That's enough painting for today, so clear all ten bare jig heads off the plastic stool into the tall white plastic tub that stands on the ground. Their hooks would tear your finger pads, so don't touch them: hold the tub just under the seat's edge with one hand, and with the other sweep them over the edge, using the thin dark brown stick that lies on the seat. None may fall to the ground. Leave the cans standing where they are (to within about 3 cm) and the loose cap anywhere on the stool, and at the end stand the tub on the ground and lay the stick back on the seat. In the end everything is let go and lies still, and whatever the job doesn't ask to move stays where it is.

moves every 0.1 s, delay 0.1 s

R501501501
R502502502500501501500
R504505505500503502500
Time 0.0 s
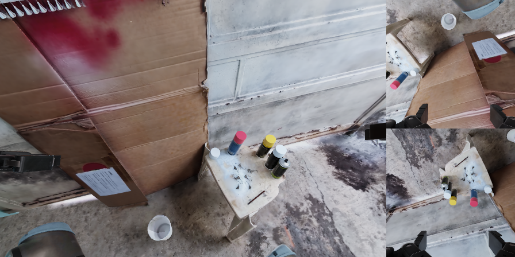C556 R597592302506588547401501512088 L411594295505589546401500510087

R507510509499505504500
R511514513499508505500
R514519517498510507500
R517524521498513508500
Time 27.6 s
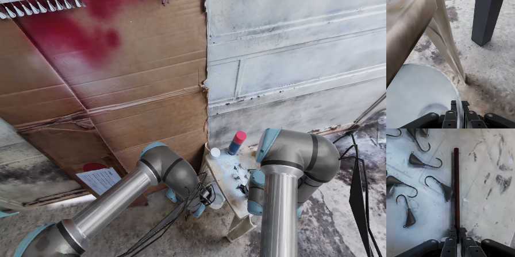C556 R564803327500600497582499443007 L508827325545582466431508428010

R493500505497472504493
R494500504497471504493
R495500503497470504493
R495500503497470504493
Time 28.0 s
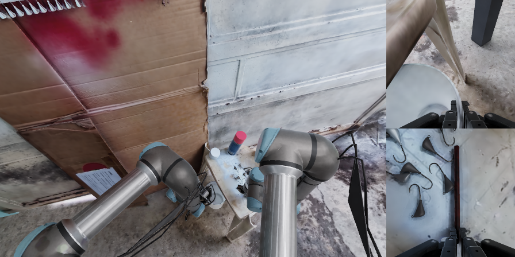C556 R562803328497600494593500463007 L508827325545582466431508428010

R495500502497470504493
R495500502497470504493
R495499502496470503493
R494499501495470503493
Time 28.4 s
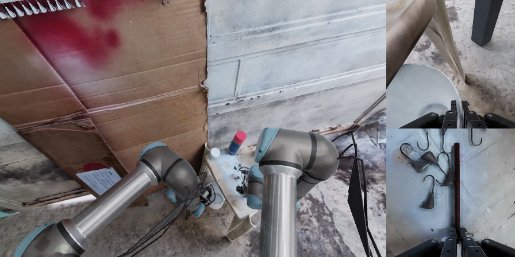C556 R561803329496599491599503487007 L508827325545582466431508428010

R493499501494469502493
R491499500494472501493
R490499499494475500493
R490499499495479500493
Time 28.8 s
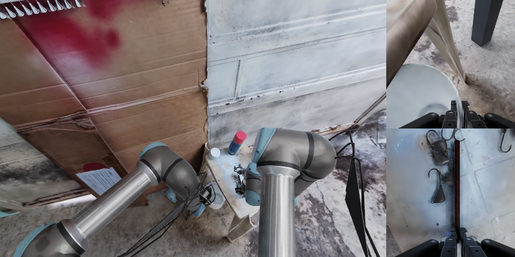C556 R559803329497599485599505511007 L508827325545582466431508428010

R491499499496483500493
R492499499497488499493
R493499499498491499493
R493499498498494499493
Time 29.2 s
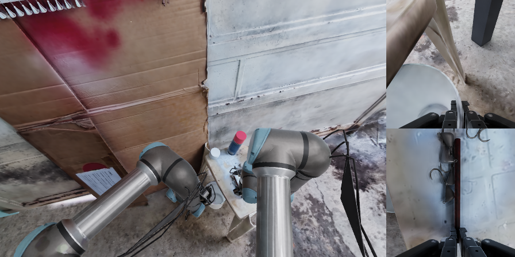C556 R557803328500598481596505526007 L508827325545582466431508428010

R493499498498495499493
R494499499499496499493
R494499499499496499493
R495499499499497499493
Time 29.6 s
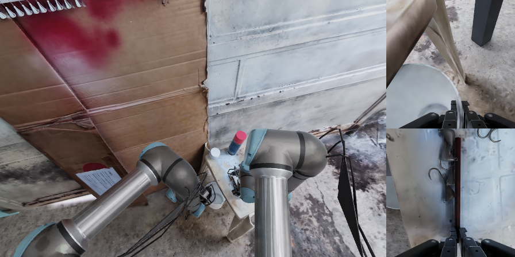C556 R555803328501598480595505530007 L508827325545582466431508428010

R496500499
R496500500499498499493
R496500500
R496500500499498499493
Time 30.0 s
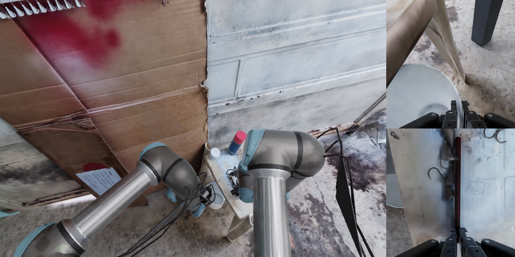C556 R554803327503598479595504532007 L508827325545582466431508428010

R496499499
R496499499499497499493
R496499499
R497499500
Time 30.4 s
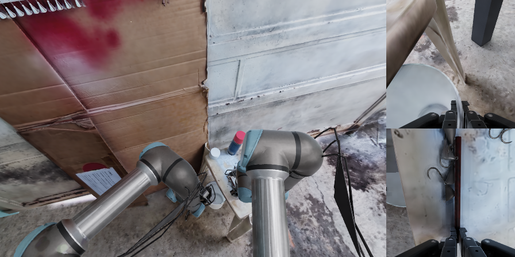C556 R553803327504598478594504533007 L508827325545582466431508428010

R497499500
R497500500500498500493
R498500500
hold
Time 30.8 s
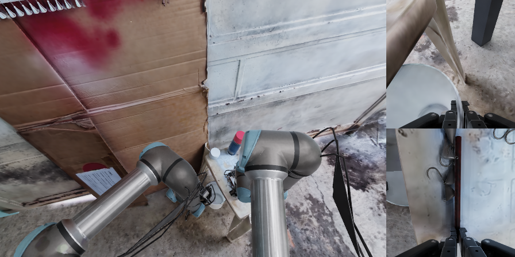C556 R552803327504597478594504535007 L508827325545582466431508428010

hold
hold
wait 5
R494499498498500500493 L499500502
R488499495497499500493 L498500504
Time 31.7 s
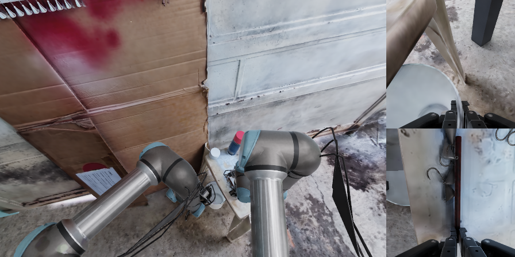C556 R552803327504598478593504536007 L508827325545582466431508428010

R483499493496499500493 L497500506
R484499494496499500493 L497500506
R482499494496499501493 L498499505
R481498493495500501493 L499499503
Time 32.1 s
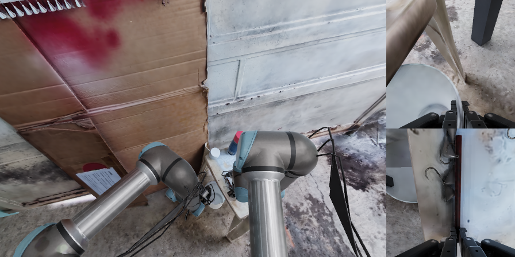C556 R549803325505597476593505536007 L508827326545582466431508428010

R479498493495500502493 L500499502
R481498494495500502493 L501499502
R481498493496500502493 L501499502
R480498493 L501499502
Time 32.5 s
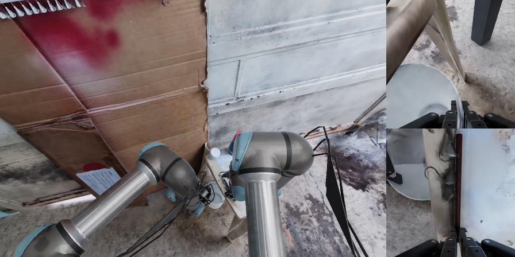C556 R544803323504596472593507537007 L507827326545582466431508428010

R479497492 L501499502
R481497494
R480497493
R480497492
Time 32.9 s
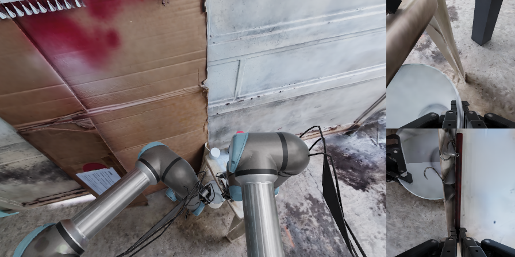C556 R539802322503595470593509537007 L507827326545582466431508428010

R479497492
R481498493
R481498493
R480499492
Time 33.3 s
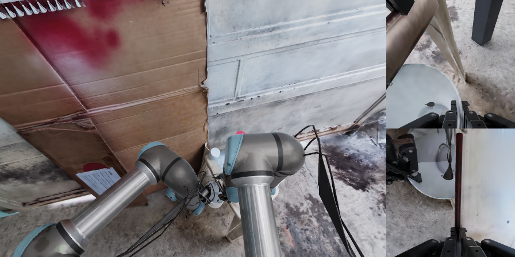C556 R535802320503595470593509537007 L508827326545582466431508428010

R479499492
R481499493
R486493495
R491487497
